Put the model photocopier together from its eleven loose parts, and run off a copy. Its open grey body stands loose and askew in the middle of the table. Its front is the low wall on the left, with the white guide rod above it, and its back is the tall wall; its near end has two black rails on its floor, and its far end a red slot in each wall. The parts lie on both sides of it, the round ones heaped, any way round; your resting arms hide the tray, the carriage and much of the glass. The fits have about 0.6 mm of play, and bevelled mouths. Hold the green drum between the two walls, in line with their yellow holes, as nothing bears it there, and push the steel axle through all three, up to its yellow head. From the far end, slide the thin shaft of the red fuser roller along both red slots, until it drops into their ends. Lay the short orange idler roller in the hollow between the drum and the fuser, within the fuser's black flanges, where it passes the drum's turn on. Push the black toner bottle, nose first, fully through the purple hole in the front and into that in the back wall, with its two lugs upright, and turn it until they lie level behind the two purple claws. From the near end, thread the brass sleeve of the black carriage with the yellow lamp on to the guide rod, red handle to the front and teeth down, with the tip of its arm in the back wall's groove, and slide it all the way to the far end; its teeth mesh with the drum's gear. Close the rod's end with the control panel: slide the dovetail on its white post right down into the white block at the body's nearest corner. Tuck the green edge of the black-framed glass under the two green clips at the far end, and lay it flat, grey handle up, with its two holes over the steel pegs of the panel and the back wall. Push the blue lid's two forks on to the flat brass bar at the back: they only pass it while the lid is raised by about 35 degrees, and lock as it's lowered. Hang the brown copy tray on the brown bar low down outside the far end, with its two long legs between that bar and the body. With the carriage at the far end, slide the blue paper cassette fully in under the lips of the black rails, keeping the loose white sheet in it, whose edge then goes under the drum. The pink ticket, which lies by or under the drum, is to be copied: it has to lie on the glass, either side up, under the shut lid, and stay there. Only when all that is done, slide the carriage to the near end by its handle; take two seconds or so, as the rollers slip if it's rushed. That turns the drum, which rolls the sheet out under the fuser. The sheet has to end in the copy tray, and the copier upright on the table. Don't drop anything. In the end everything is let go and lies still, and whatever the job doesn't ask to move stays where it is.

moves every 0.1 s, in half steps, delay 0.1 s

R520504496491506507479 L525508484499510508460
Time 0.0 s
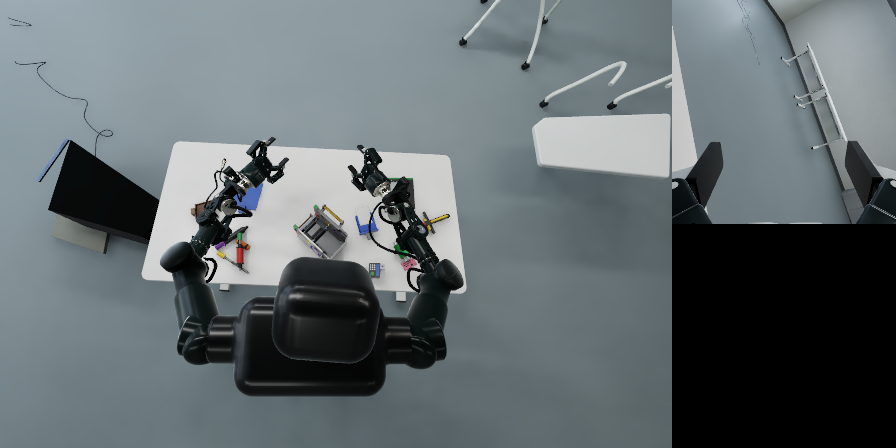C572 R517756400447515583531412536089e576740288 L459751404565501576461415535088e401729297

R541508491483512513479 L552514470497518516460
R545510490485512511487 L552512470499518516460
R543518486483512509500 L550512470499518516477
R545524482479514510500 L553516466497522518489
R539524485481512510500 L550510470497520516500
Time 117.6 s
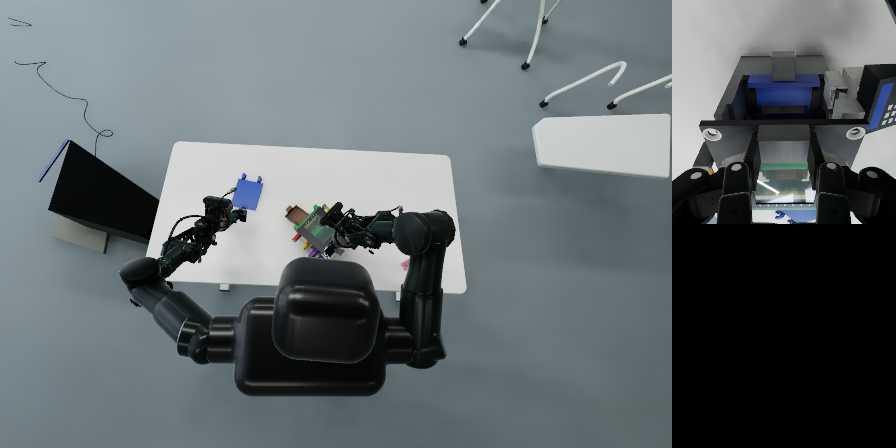C572 R502782329480596517432499426037e549669303 L409808370512579560598500480043e380719283

R498510498506498505514e523518508
R498510496504500506500
R504510496504502504496
R504510496504500504489
R506508496500500502492
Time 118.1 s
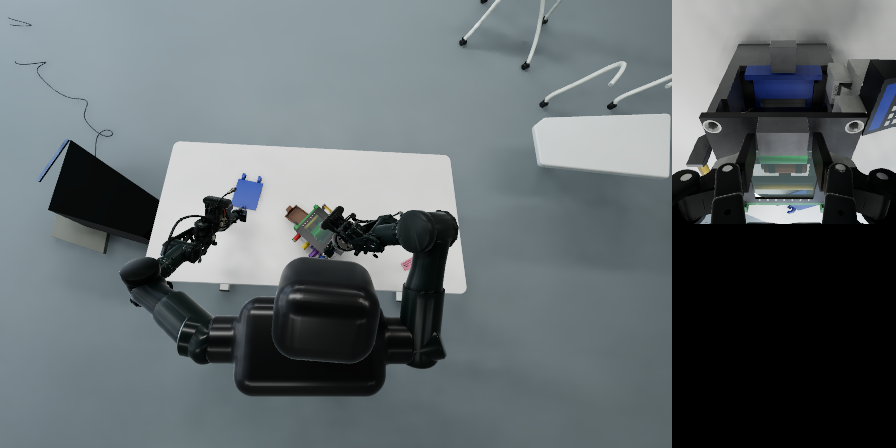C572 R501784330476594523433501426042e552671304 L409808370512579560598500480043e380719283

R504504496e510508503
R502502498
hold
hold
hold
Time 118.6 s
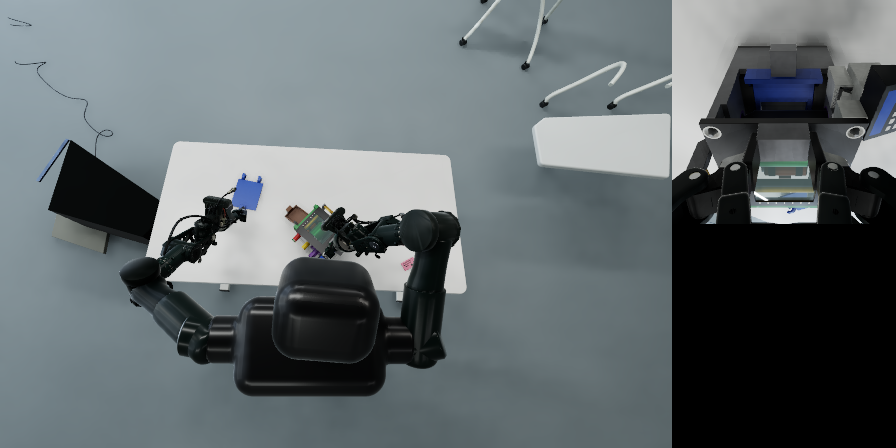C572 R502785330475594523433500426038e553672305 L409808370512579560598500480043e380719283

R502502500500500500510
R502502500500500500510
R500500500500500500506
hold
hold
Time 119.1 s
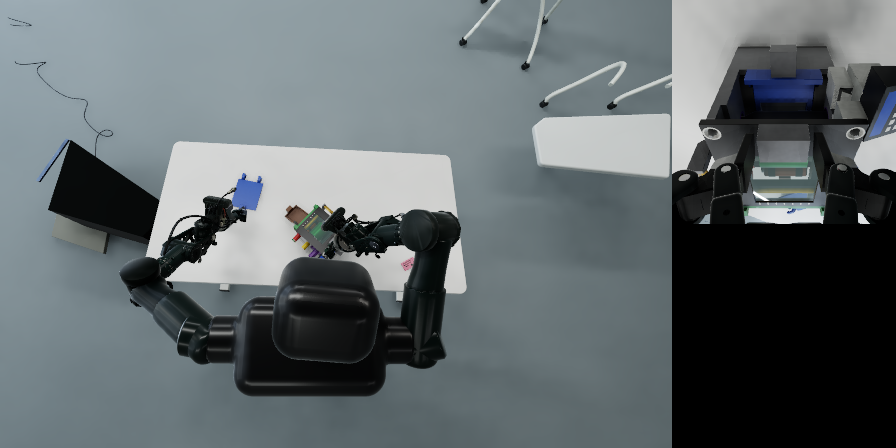C572 R502785330475594523433500426047e553673305 L409808370512579560598500480043e380719283

hold
R509468491
R519438484
R539458489502484498500
R559492491500470496500
R546506492498484496500
R542512495498486496500
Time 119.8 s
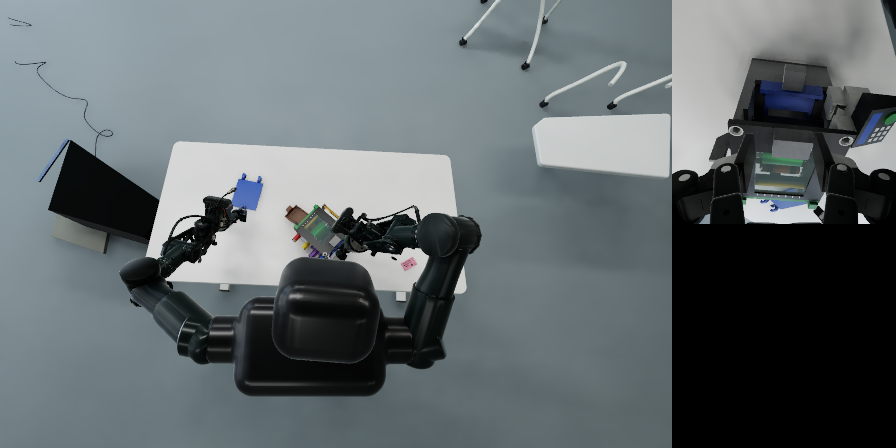C572 R511779326475595519443501418047e561666300 L409808370512579560598500480043e380719283

R553524492498472494500
R548522494496482494500
R548522494498482496500
R557528491498472494500e530516500
R550524492498482494500
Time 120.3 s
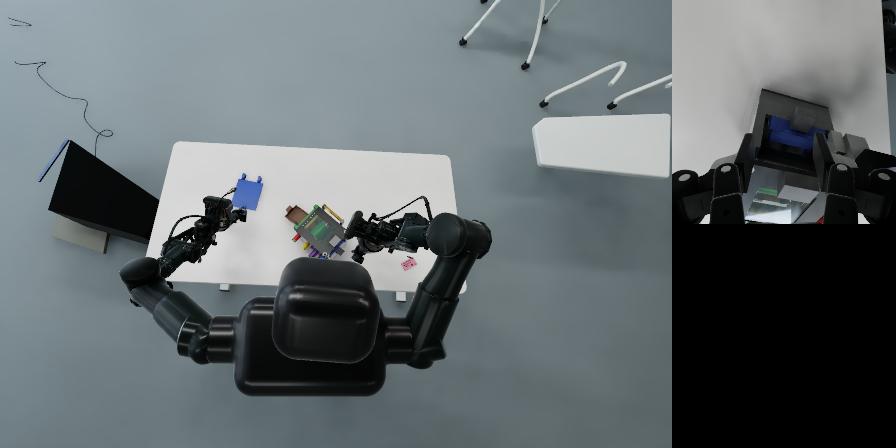C572 R521783325475596513460502409047e566667299 L409808370512579560598500480043e380719283

R548526494498482494500
R555530491497472492500
R548526494498480494500
R548524492498480494500
R559530491499474492500
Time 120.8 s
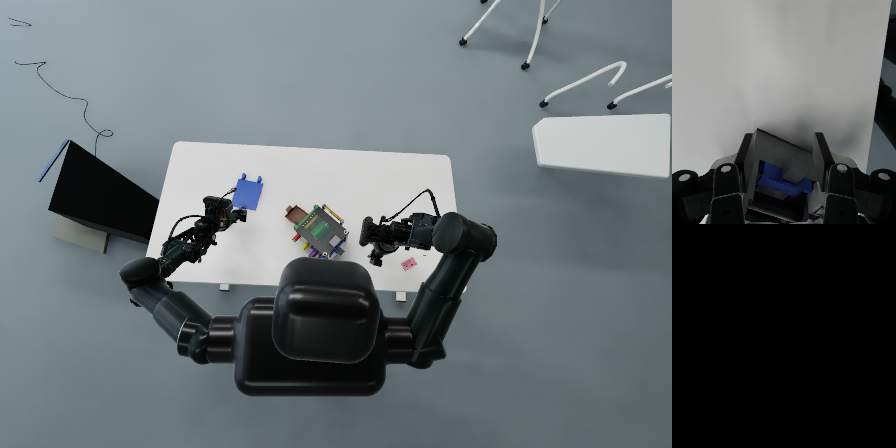C572 R535790322479598506483502401047e571671300 L409808370512579560598500480043e380719283

R548526492499480492500
R548526492499480492500
R557530491499472492500
R547524490498480494500
R548524492499480492500
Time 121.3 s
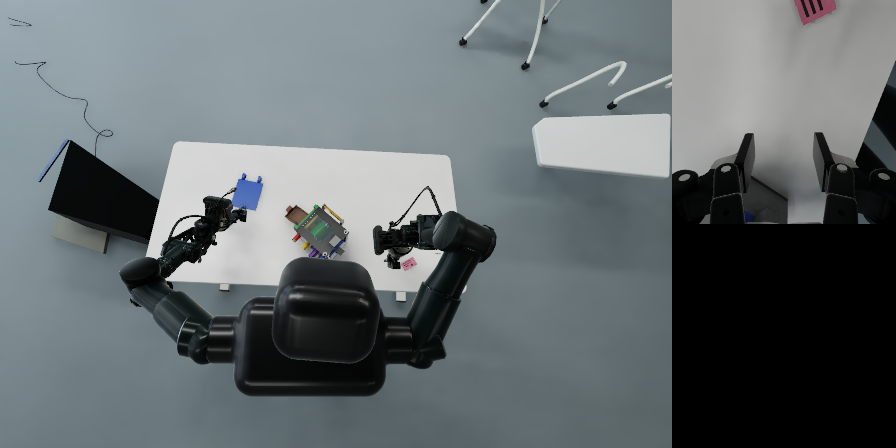C572 R548797321485599502505503400047e572674301 L409808370512579560598500480043e380719283

R557530491501472490500
R548526492499480492500
R546526492499482492500
R550526492501476492500
R545524490499480492500
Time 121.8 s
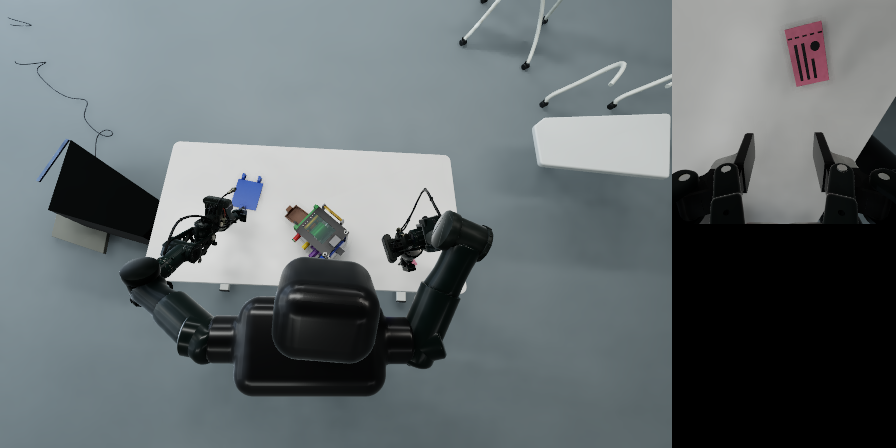C572 R560803319492600500525502403047e572678302 L409808370512579560598500480043e380719283

R526514496500490496500
R520512498500490498500
R524514496502488496500
R524514496502490496500
R520510494500492496500e475506512
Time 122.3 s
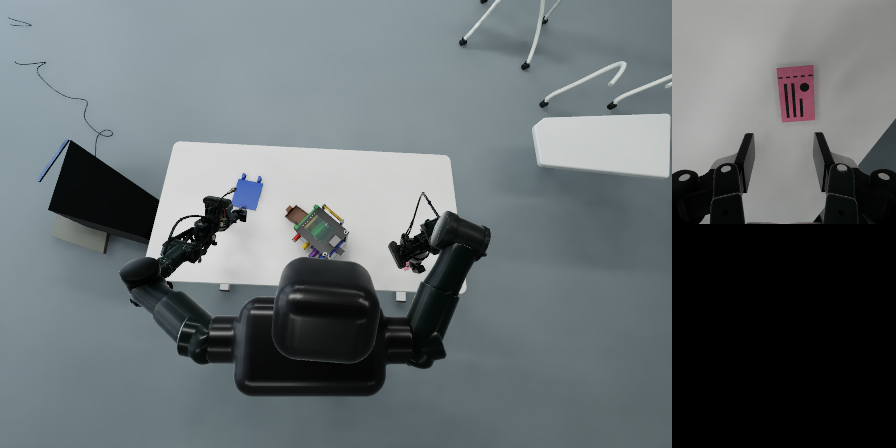C572 R569808318497600500539501408047e572681304 L409808370512579560598500480043e380719283

R516508497500494496500e469506515
R514506501500492496500
R512506501502492498500
R514508499502494498500
R512508497500496498500e473508510
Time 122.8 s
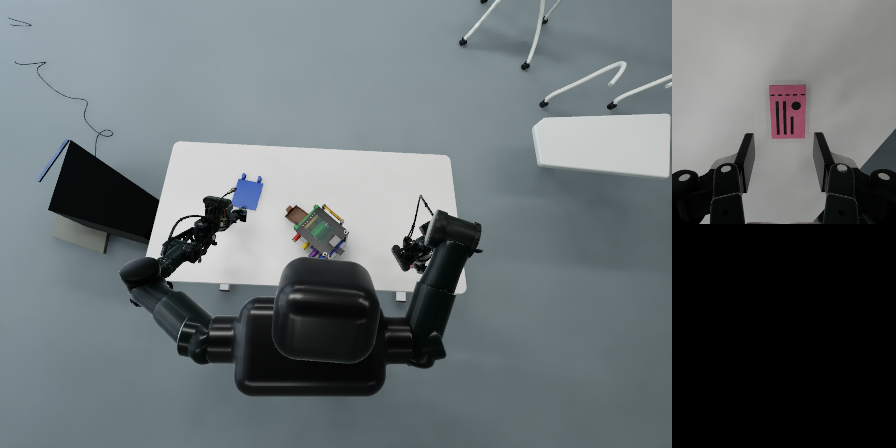C572 R573809317499600500545501411047e568682305 L409808370512579560598500480043e380719283

R508504499e471506510
hold
hold
hold
hold
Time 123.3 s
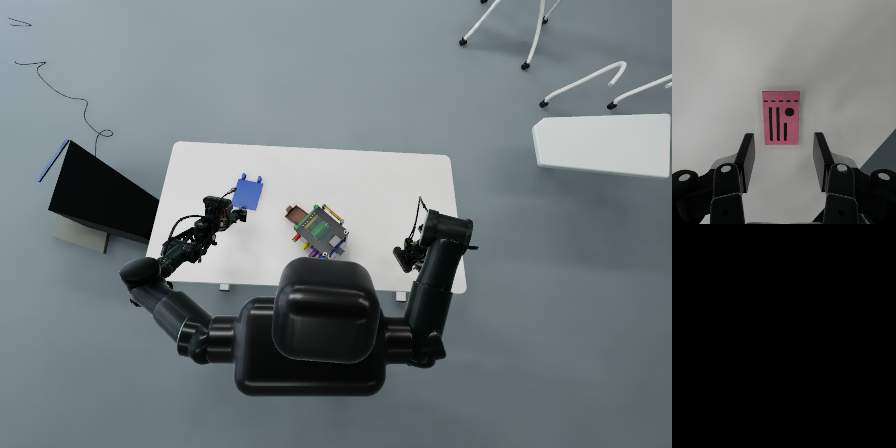C572 R574810317500600500546500411047e565684307 L409808370512579560598500480043e381719283

R498518502 L502516504
R498532502 L502530506
R498534496 L506536503
R500528496e479530512 L506532502
R500524498e475526510 L506526502
R500520496 L504522500
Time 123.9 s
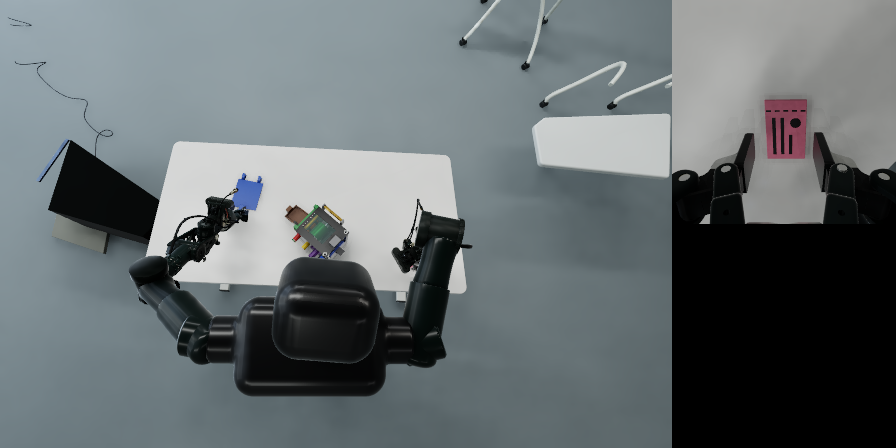C572 R574816317500600501546501411047e563689308 L409813372512579560598500480043e384723285

R500518496 L504520500
R500510498 L504514498
R498510498 L504512498
R498514498 L502516500
R498516498e486518505 L502518500
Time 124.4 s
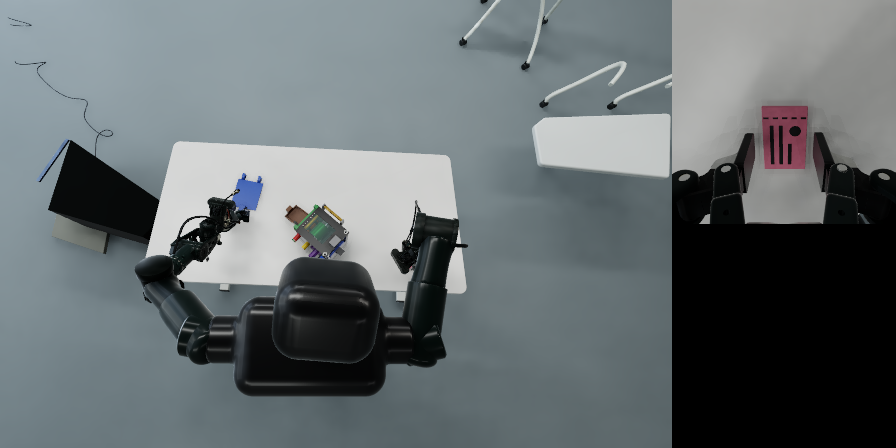C572 R574820317500600500546500411047e562693309 L409817372512579560598500480043e386725286

R500510498500500500481e486512503 L504512498498500500460
R500504496498498500481 L504506496498500500460
R500502498498498500488 L502504496500500500470
R500502498500500500495 L502504498500500500476
R500502498500500500495 L502504498498500500476
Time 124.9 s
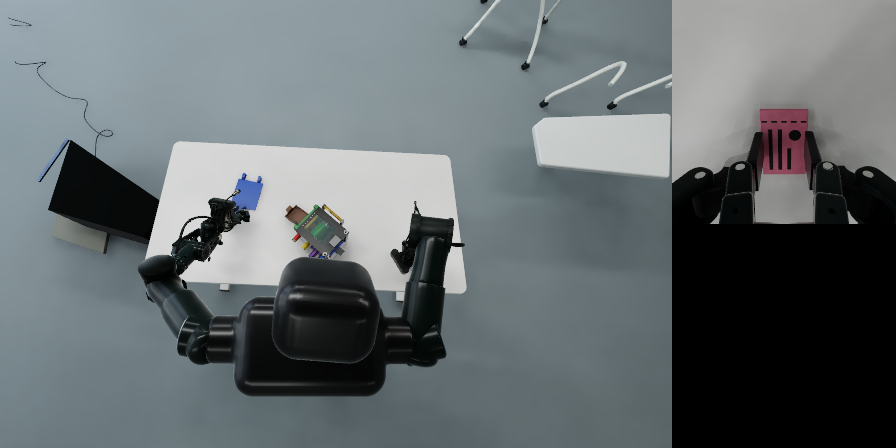C572 R574821317500600500547500412033e560695310 L409818372512579560598500480024e387726286

R500502498500500500495 L502504498498500500476
R500502498500500500505 L502504498
L502504496
L502504496
L502504496
L502504496
L502502498
L502502498
L502502496
L502502496
L502502498
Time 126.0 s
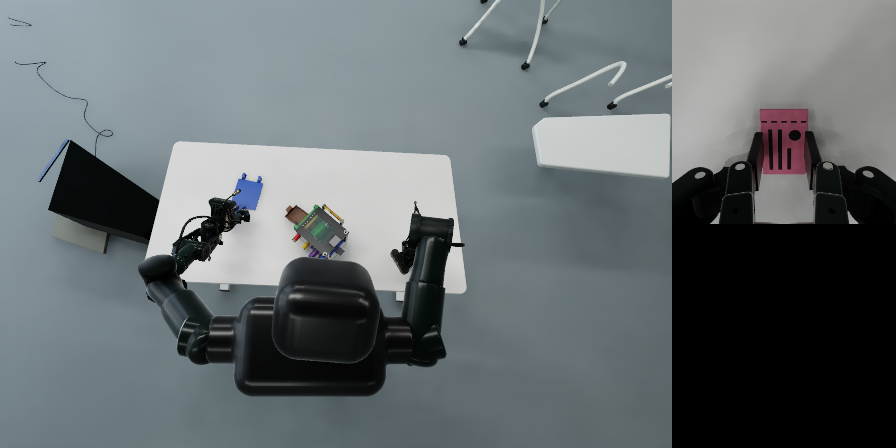C572 R574821317500600500547500411033e560695310 L409818373512579560598500480024e387726287

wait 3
R496476498
R494448498
R465434513500508502500
R436434523500516502500
R412436529502518504500
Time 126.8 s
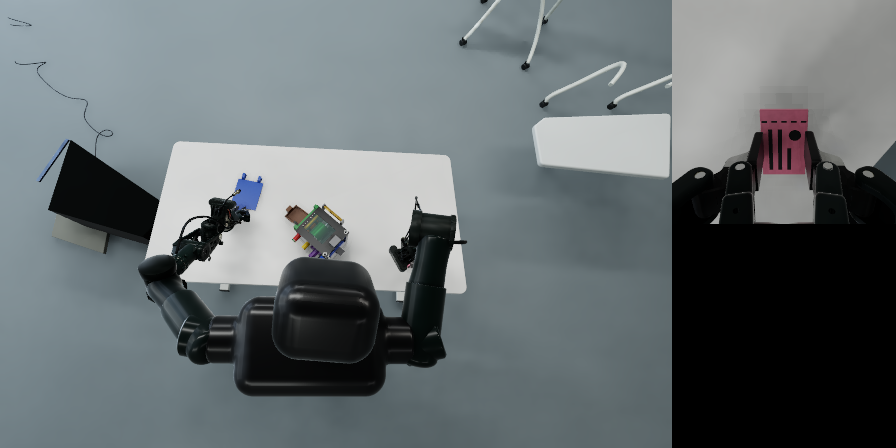C572 R569811318500600499542500409033e558685309 L409818372512579560598500480024e387726287

R408436530502518504500
R406436530502518504500
R406434530502518504500e486446477
R406434528502518504500e494452476
R406436530502520506500
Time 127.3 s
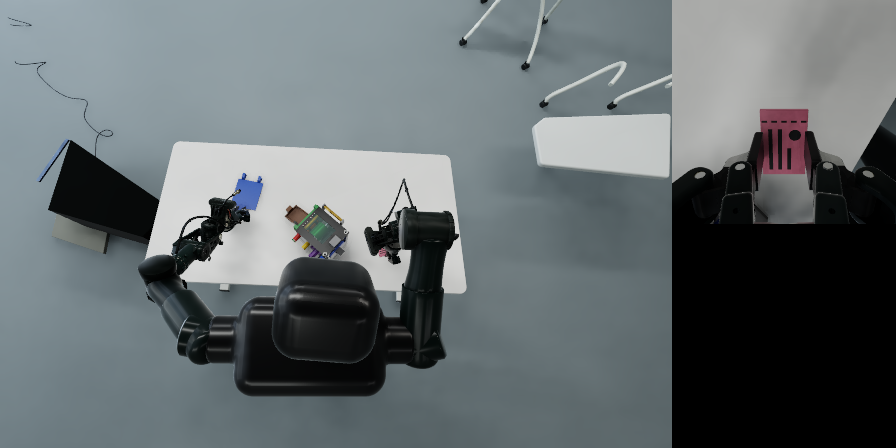C572 R546795325497600501524502403033e550671304 L409818372512579560598500480024e387726287

R406438530502518506500
R404440532504518504500
R418452527504516504500
R430464522502512502500e498496498
R435470519502512502500e504504504
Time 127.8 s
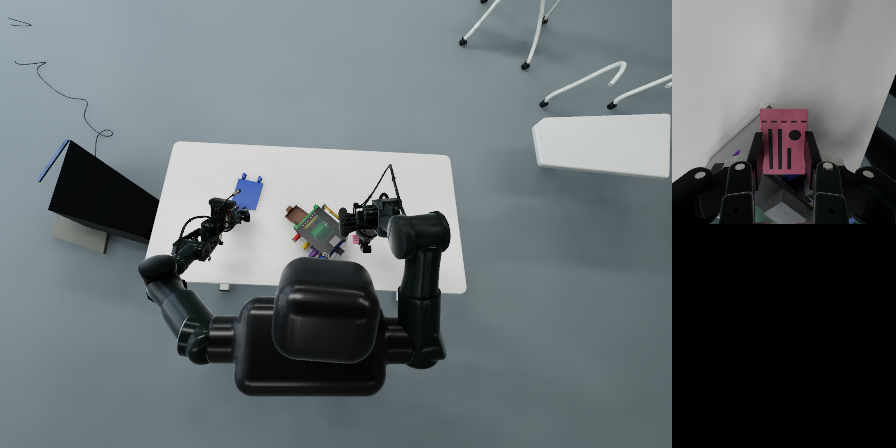C572 R523781332493600504506504400033e544664300 L409818372512579560598500480024e387726287

R459484511500510504500
R461494511500510502500
R443496515500514502500
R427494518502514504500e487526515
R457498510500508502500e507524515
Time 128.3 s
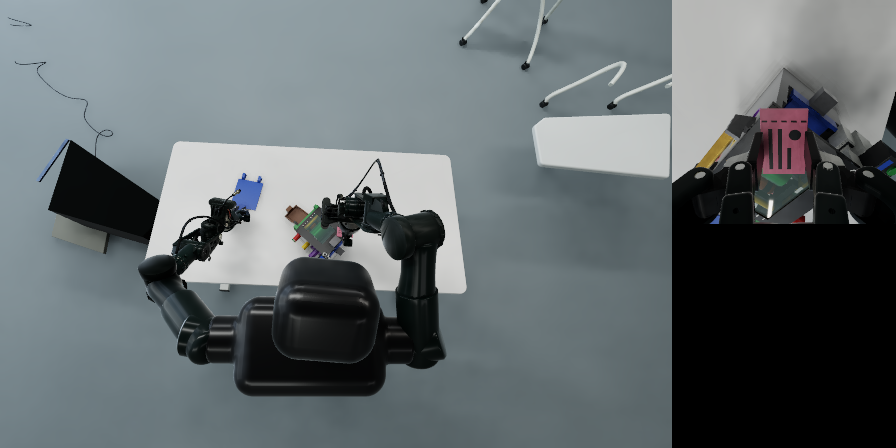C572 R509777336492599507494506400033e542666301 L409818372512579560598500480024e387726287

R458500507500508502500
R453498512500512502500
R449496512500510502500e491528513
R461498509500508502500e501530514
R470502504500506502500
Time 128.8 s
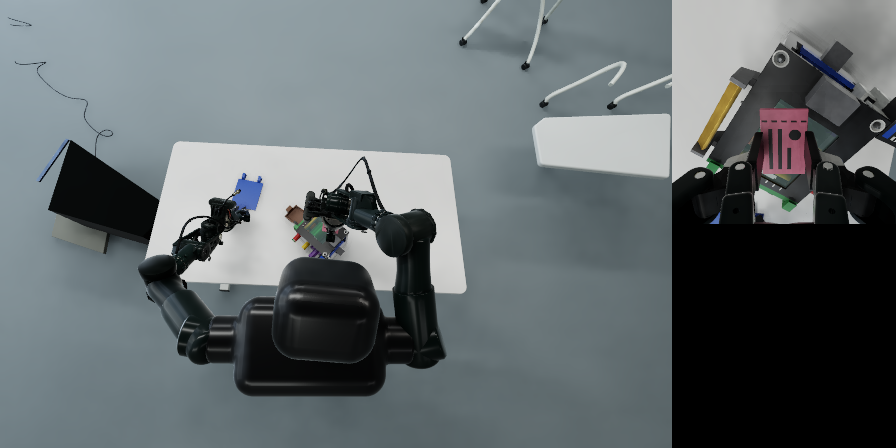C572 R497776340491599508485507401033e540671304 L409818372512579560598500480024e387726287

R478506504500504500500
R480508502500504502500
R484510501e505524510
R486508501500502500500e507524511
R486508501498504500500
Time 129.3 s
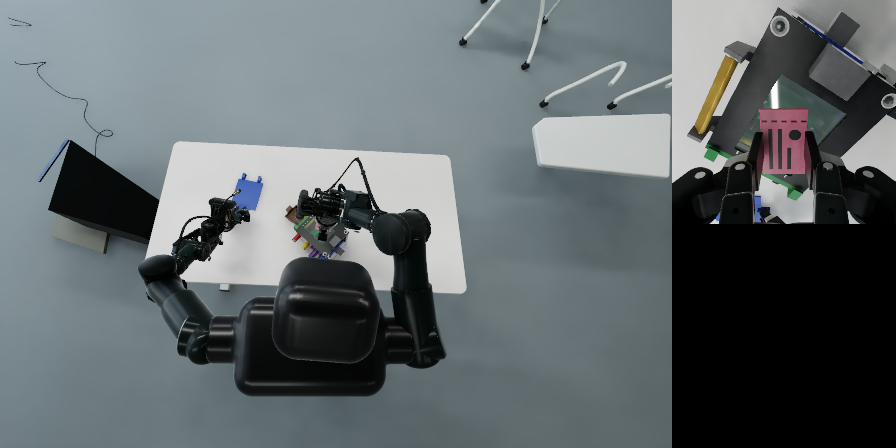C572 R493777341490599510482508402033e539675305 L409818372512579560598500480024e387726287

R486508501498504500500
R486508501
R490506501
R496504498
hold
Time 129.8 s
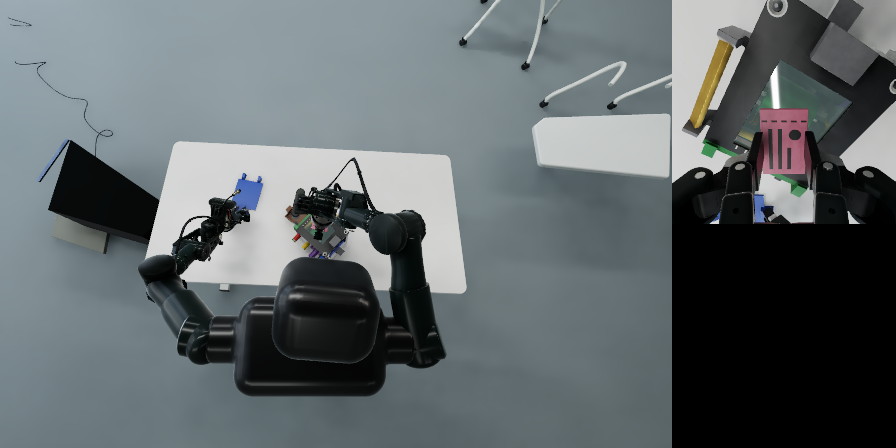C572 R489779342490599509479507402033e537679307 L409818372512579560598500480024e387726287

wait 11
R498508498
R498516498
R498518498
R498516500
R500514502e511516507
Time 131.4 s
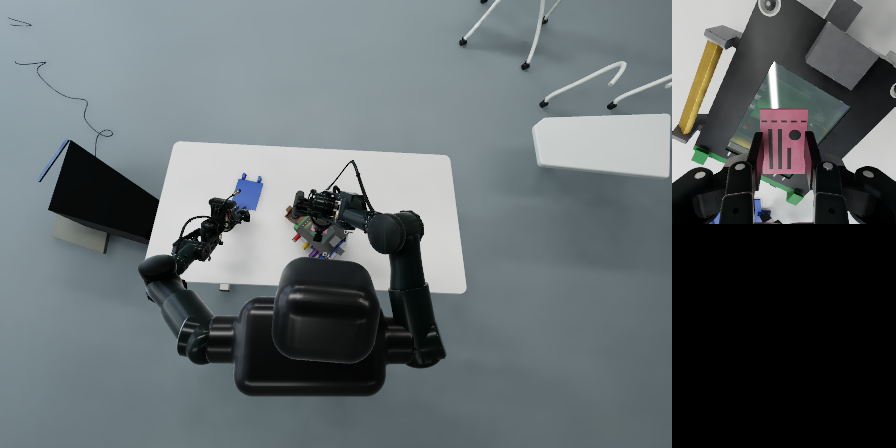C572 R489782341490599509479507402033e537681307 L409818372512579560598500480024e387726287

R502514502e513516507
R500516500
R500514502
R500508502502500502514
R502504502502500502513
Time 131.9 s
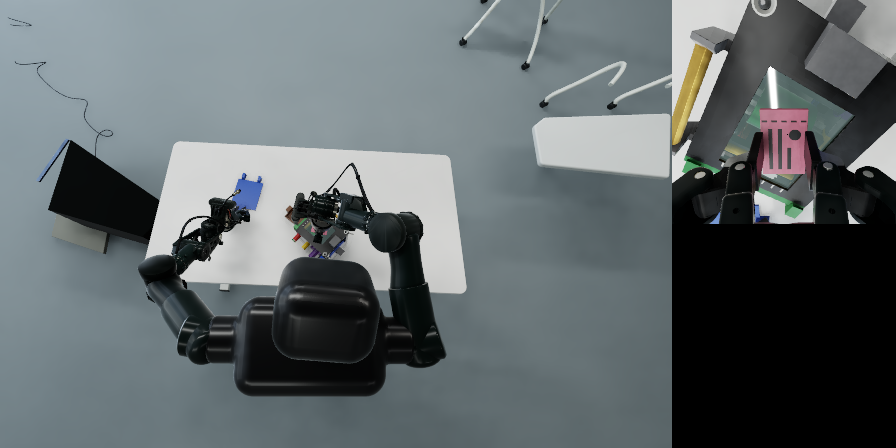C572 R489785341490599509479507402035e537684308 L409818372512579560598500480024e387726287

R502500500500502500509
hold
hold
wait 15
R504474498 L502476496
R508448495 L504448496
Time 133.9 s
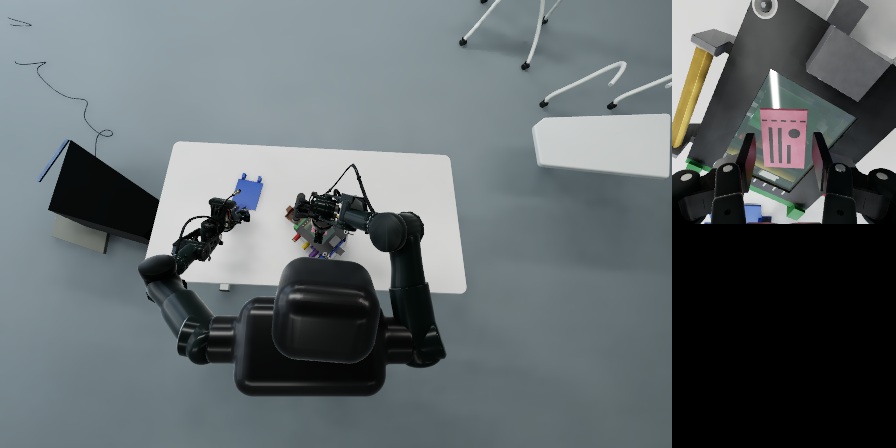C572 R489784341490599509479507403045e538684308 L410818372512580559598500480024e386725286

R522456500 L516430497498504502490
R536478501 L528428494496508502490
R542490501 L535436491496510502490
R552496502 L533438491494508502490
R562502503 L539438489492508503490
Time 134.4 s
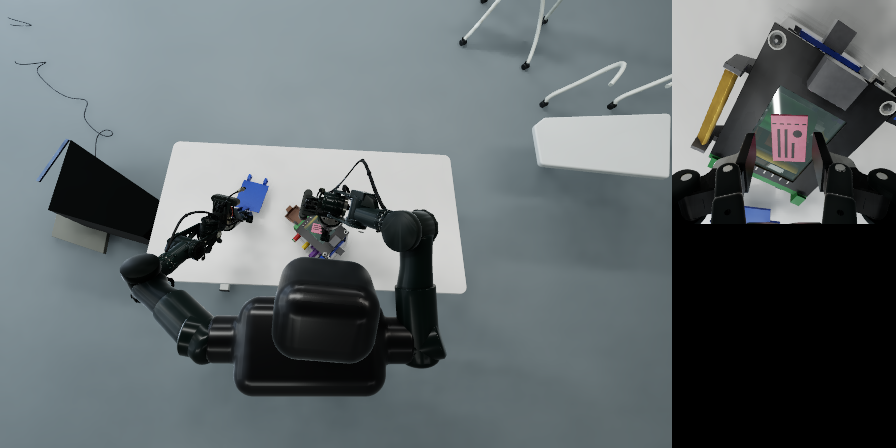C572 R496777341490599510479507403045e545677307 L417806366514584552597499474024e381717285

R570506502 L543436490494508504490
R546504500 L526454500500506502490
R544504500 L528454498498506502490
R556506499 L533448487494506504490
R570508500 L549436490494510502490
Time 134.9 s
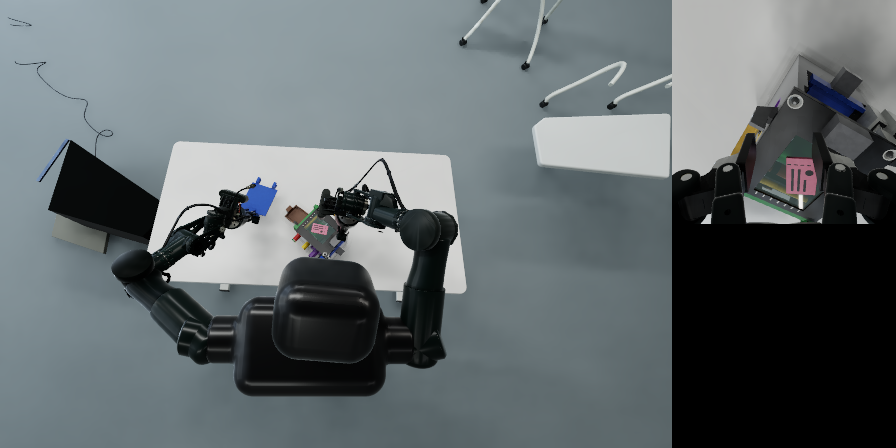C572 R510778342490599510479508403045e554675306 L426795360515589543595500468024e380711287

R546506498 L528456498498506502490
R544506498 L528454500500506502490
R556506499 L537448487494508504490
R570508500 L547438488494510504490
R544506498 L532456499498506502490e512454523
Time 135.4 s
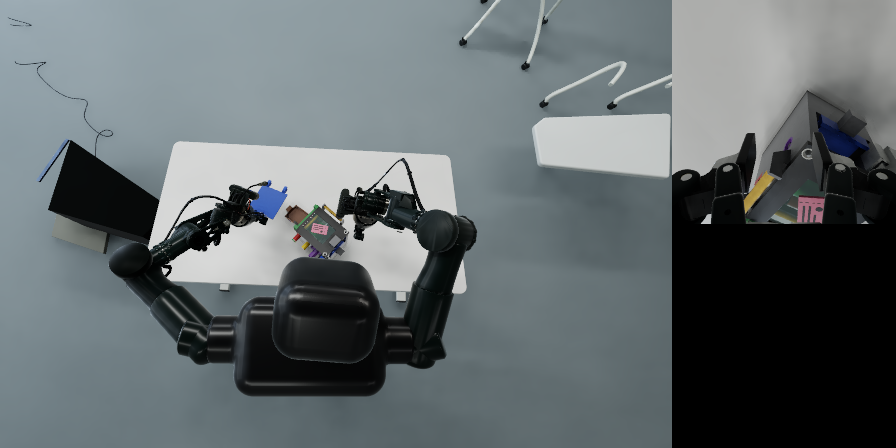C572 R524779342490599510479508403045e563673304 L435785354515593534592500461024e382706291

R544506496 L532456497498506502490e514446525
R558506497 L533444491496508504490
R570508498 L545436490496510504490
R544506498 L532458497498506502490
R544506496 L532458497500506504490
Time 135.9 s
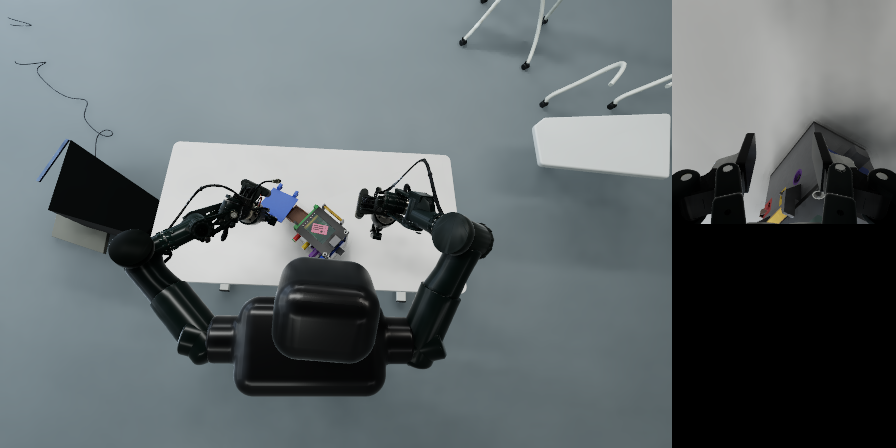C572 R537780343490599510479508403045e571673301 L445775350514595526589499455024e387695297

R558506499 L537452485495508506490e542416523
R570508498 L547436490497510506490
R544504498 L530452504502506504490
R518502499 L532462497500508504490
R504502498 L543460480493508507490e555436512
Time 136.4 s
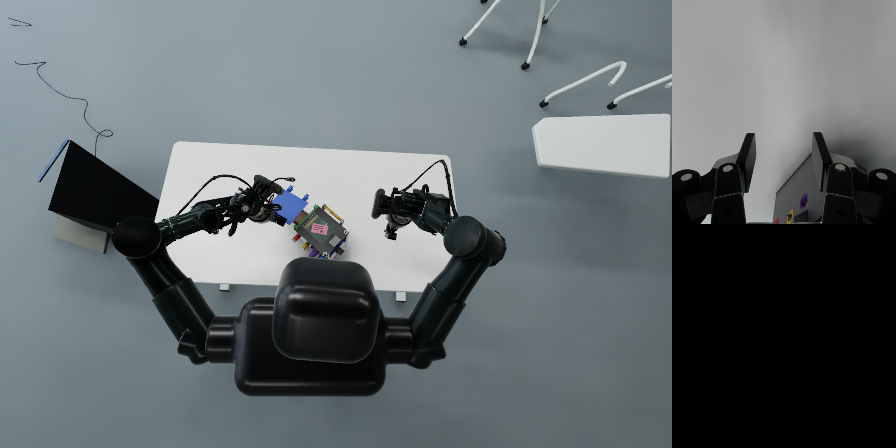C572 R548781343490599510479508403045e577673298 L454765345512597519586499449024e395680301

R502504498 L557450481493512509490e569428512
R502504496 L536462497500508506490
R502502498 L538472493498508504490
R502502498e488492503 L549472480493510507490
R502502498e486492503 L560468477493512509490e584446499
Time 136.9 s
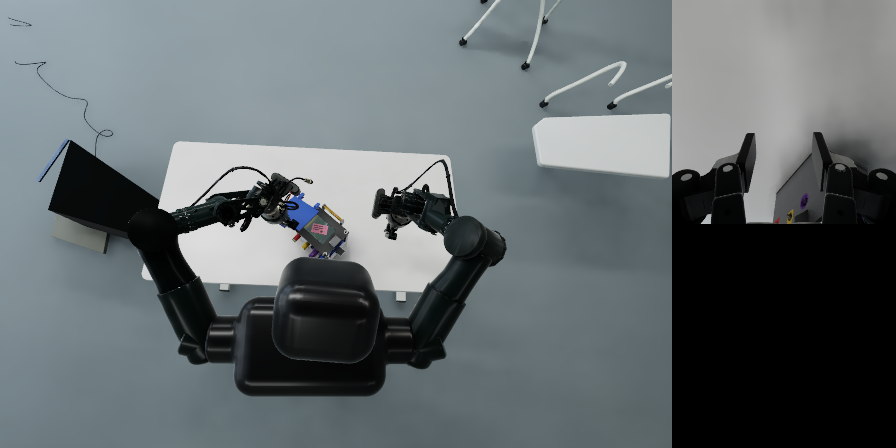C572 R549781343490599510478507403045e577673298 L464758338508599509582499443024e408670304

L539476491498508506490e566452493
L534482493500508506490
L535486487497506506490
L537488487497508506490
L526492496498506504490e551474486
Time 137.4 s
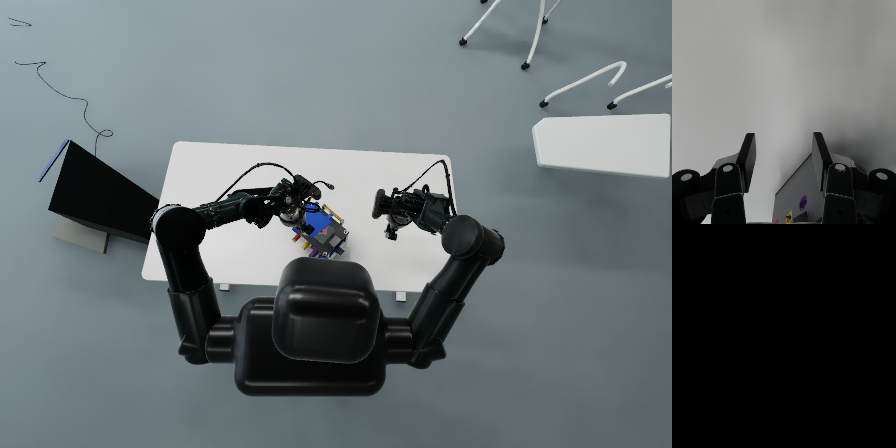C572 R549781343490599509479507403045e575672298 L475754332502600502577500436024e423662303

L516504499e543476486
L508508505
L508510503502502502490
Re488492501 L508510501
Re488492501 L508510501e529488490
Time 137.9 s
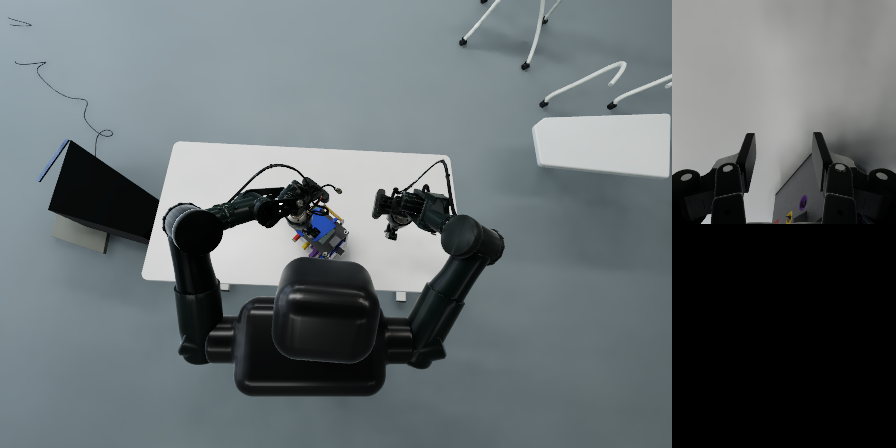C572 R549781343490599509478507403045e575672298 L478757330500600500575500434024e431660302

L508510503e533486487
L507506507504502502490
L506504505
L504500506
L504498506
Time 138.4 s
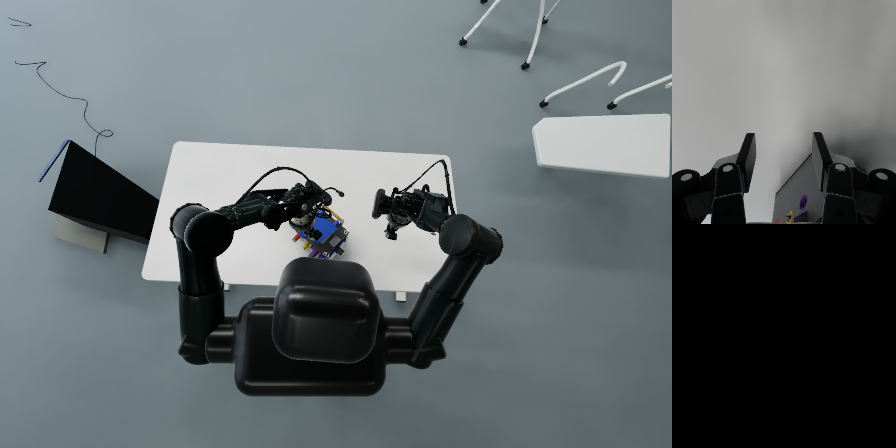C572 R549781343490599510479507403045e574671299 L479759330499600500575500434024e435659301

L504496506
L502496506
L502496504
L502498504
hold
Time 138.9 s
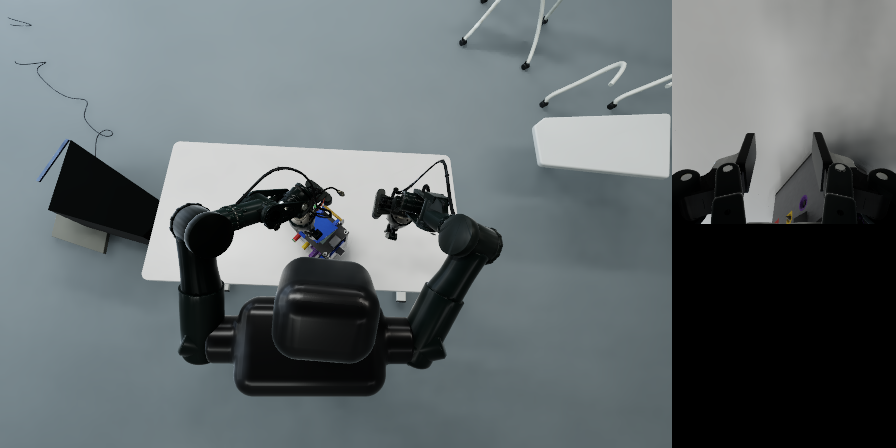C572 R549781343490599509479507403045e574671299 L479759330500600500575501434024e435659301

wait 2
L502504506
L507508511
L509512509
L510514505
L511514507
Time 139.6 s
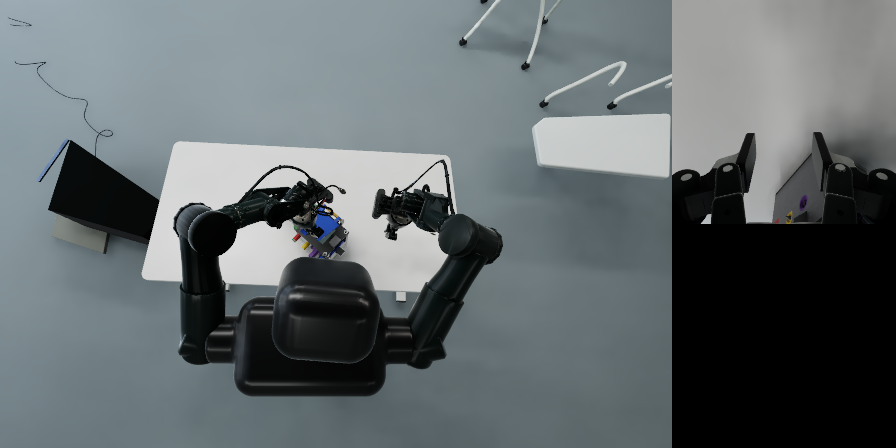C572 R549781343490599510479507403045e574671299 L480760333500600501575501434024e437660302

L511512509
L511512509
L511512509
L502522504507500493508
L494532497513500489500
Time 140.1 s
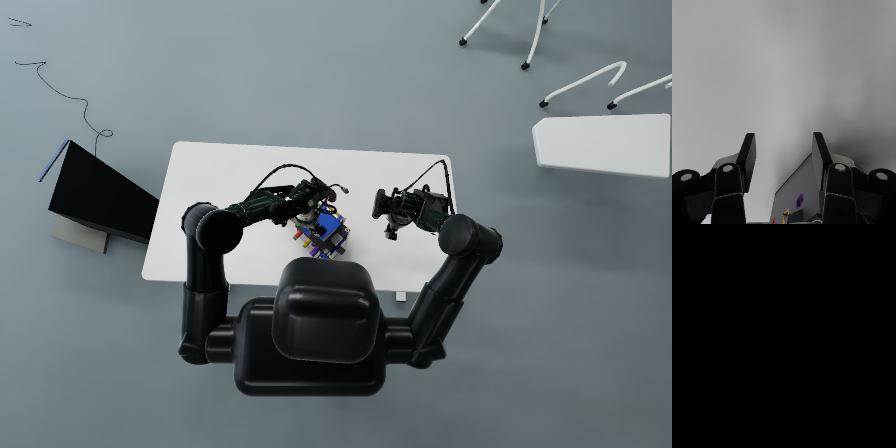C572 R549781343490599510479507403045e574671299 L482763334500600500575500434024e439663304

L485536487513500487500
L485536489515500487500
L485538489515498487500
L485540485513498487500
L487540487511500489500
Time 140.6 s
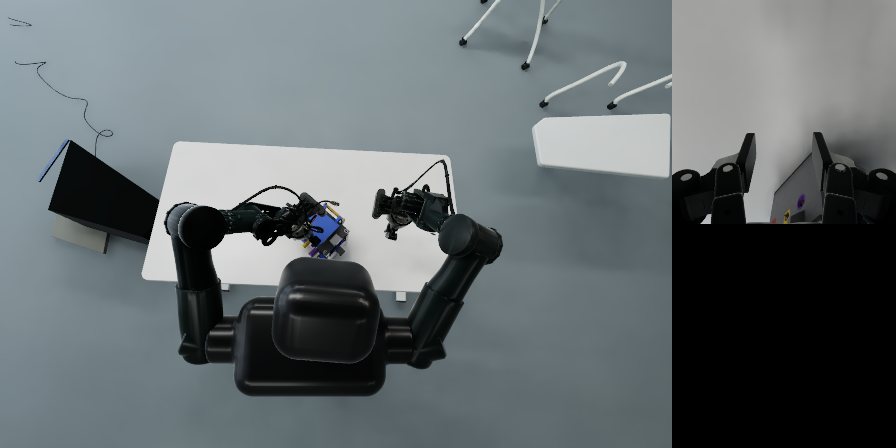C572 R549781343490599510479507403045e574671299 L480772331513598515574501433025e429664305

L489534491509500491500
L491528493507498491500
L496516496504498496500
L496514498504500498500e506502502
L498514502508500495500e506504502
